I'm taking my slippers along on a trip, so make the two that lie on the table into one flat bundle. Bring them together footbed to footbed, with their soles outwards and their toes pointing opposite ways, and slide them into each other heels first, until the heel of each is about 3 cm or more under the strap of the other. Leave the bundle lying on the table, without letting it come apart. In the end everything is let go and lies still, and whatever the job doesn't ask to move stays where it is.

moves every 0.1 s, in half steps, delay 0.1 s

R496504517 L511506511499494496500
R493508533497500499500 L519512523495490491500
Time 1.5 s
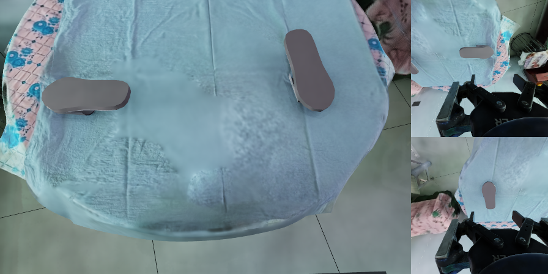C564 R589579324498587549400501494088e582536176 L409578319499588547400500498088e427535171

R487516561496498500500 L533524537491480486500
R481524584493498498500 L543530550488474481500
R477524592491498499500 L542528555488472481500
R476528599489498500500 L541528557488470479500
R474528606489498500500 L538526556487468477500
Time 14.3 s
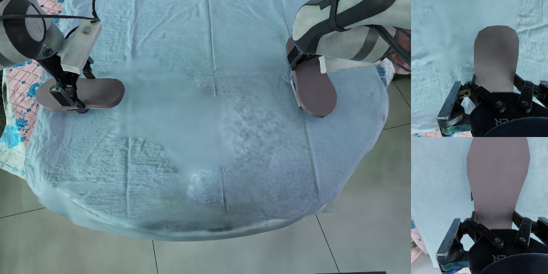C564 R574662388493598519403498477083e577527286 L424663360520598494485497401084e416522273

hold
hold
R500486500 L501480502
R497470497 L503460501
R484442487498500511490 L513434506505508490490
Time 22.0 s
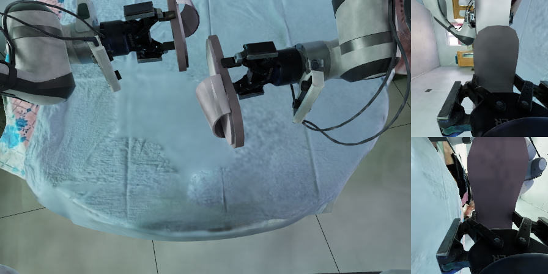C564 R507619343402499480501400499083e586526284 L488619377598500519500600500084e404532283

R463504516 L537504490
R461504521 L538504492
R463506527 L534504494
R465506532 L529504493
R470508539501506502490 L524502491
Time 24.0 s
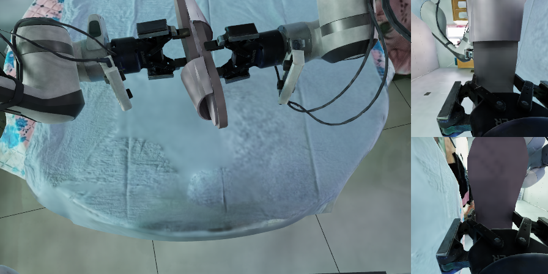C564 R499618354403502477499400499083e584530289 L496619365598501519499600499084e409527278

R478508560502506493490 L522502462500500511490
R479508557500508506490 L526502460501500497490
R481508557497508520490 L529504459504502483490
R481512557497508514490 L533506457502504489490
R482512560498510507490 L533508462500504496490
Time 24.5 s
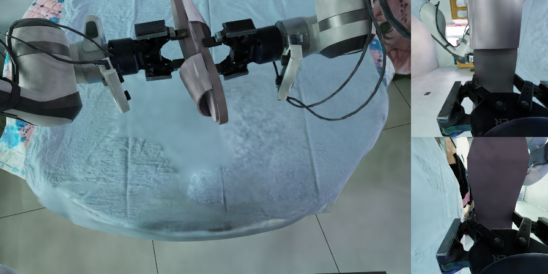C564 R498618355403502476498400499083e584531290 L495618363598502521498600500084e410525275

R485512561501512504490 L531506469
R484508560501512504490 L531504473
R485508557501510504490 L531504473
R485508555501510504490 L531504473
R484508553501510504490 L531504473
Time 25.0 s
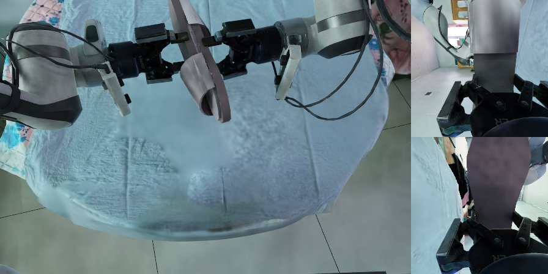C564 R498618356403501476499400499083e584532291 L495619362598501521499600500084e410525275

R484508553501510504490 L531504473
R483508551500510504490 L531504473
R483508551500510504490 L531504473
R483508551500510504490 L531504473
R488506535501506502490 L521502481
R492502518501504502490 L513500489
R497500508500502500490 L506500493500500500490
R499498498500500500490 L500498500
L500498500500500500514
L500498500500500500505
L500498500500500500505
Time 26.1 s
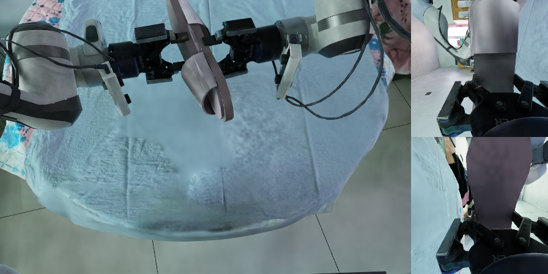C564 R498618356403501476499400499083e584532291 L495619362598501521499600500084e410525275

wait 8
L495500498
L490500497
L479500495
L467500491
L442498488
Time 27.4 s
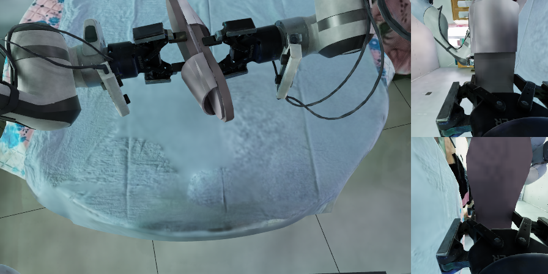C564 R498618356403501475499400499083e584532291 L494618361598501520499600500088e409524275

L423498484
R503504503502500495490 L406500482
R506508504504500488490 L400500478
R508510503504500488490 L422500480
R512520504507498474490 L429498482
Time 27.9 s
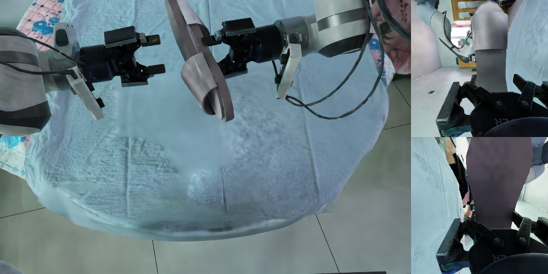C564 R498618356403503476498400498083e584531291 L480618359598501521499600502088e406523271

R514528503508496460490 L433498483
R514536503511496451490 L435488486
R514534503514496446490 L432476490
R511534502514496446490 L438470494
R513536501514496446490 L445468495
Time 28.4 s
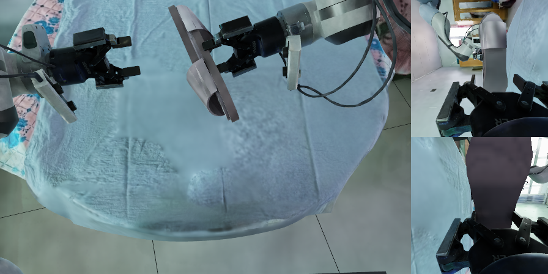C564 R501623358407527475474404493083e581527286 L467616356598500521499600502088e404522268

R515538501514496446490 L465478498
R516540502514496446490 L482488498
R517542504514496446490 L494498500
R517542506514496447490
R518542508514496447490 L500504500
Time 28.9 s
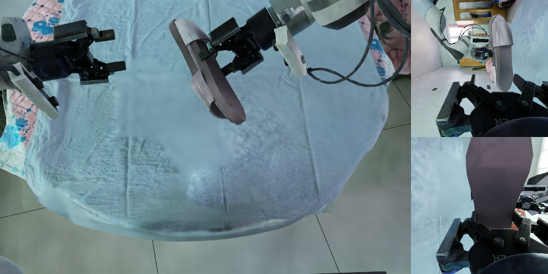C564 R504630358424561476442421483083e575522278 L461612356598501521499600502088e405520265

R518542508514496447490 L500504500
R518542508514496447490 L498504501
R516542509514496447490
R516544509515496449490
R515544511517496449490
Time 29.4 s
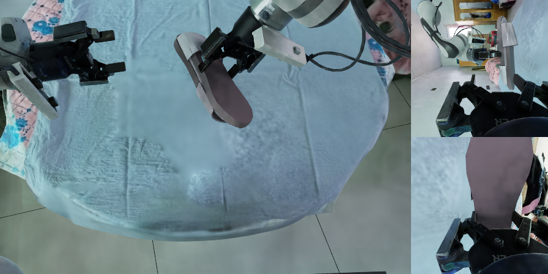C564 R506637358446582480421443477083e571520275 L461613355598501521499600500088e405520265

R515546511517496449490
R516548513517494449490
R514550514515494449490
R512556515515494449490
R509564518516496451490
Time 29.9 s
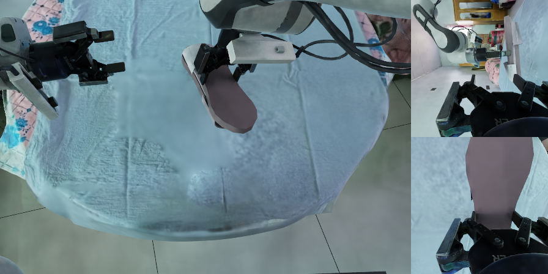C564 R510644358477596486408474471083e566520274 L461613355598501521499600500088e405520265

R506576521515494454490
R500580523511494468490
R497578525506496483490
R494568530503496492490
R497558531502496495490
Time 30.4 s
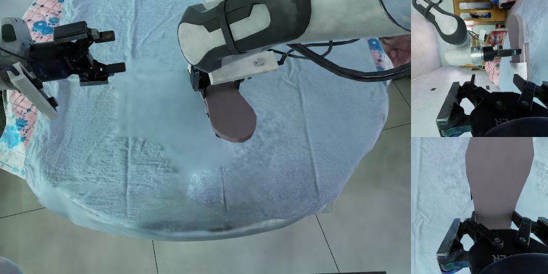C564 R512654357499600492405496470083e560523276 L461613355598501521499600500088e405520265

R497548531505496496490
R492542529505496496490
R489536528503496497490
R490538523503496497490
R490538523503496497490
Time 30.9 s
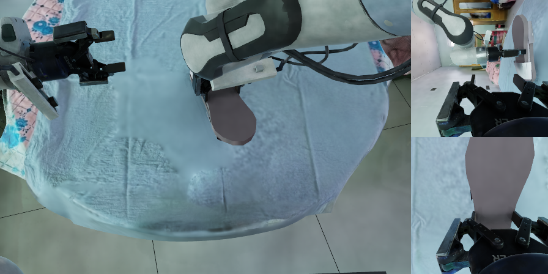C564 R513659358499600492405497470083e559525279 L461613355598501521499600500088e405520265

R488538526503496497490
R490536523503496497490
R490532523503496497490
R490530523503496497490
R490528523503496497490
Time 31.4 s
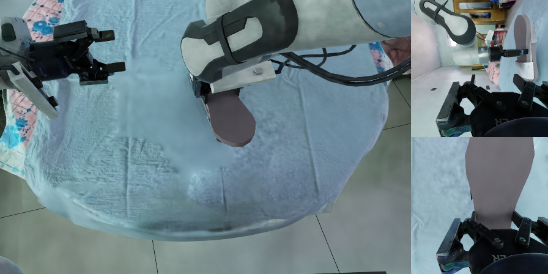C564 R513660358499600492405497470083e559525280 L461613356598501521499600500088e405520265

R490526525503496497490
R490526525503496497490
R490526523503496497490
R491524521
R492520514
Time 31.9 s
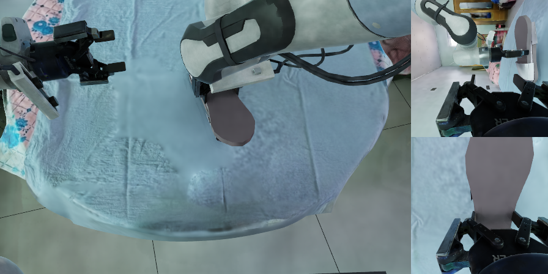C564 R512662359500600493405498469083e558526281 L461613356598501521499600500088e404520265

R495514508
R499504503
hold
R503500497
R503500497
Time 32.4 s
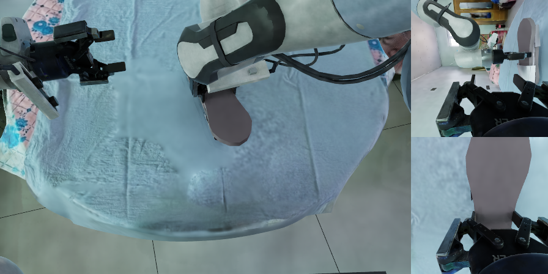C564 R511664361500600493405498468083e557528283 L461613356598501521499600500088e404520265

R503500497
R503500497
R503500497
R503500497
R503500497
R503500497
R503500497
R503500497
R503500497
R503500497
R503500497
R503500497
R503500497
R501500497500500500514
R501498497500500500506
R501494497500500500506
R500488500
R498474501
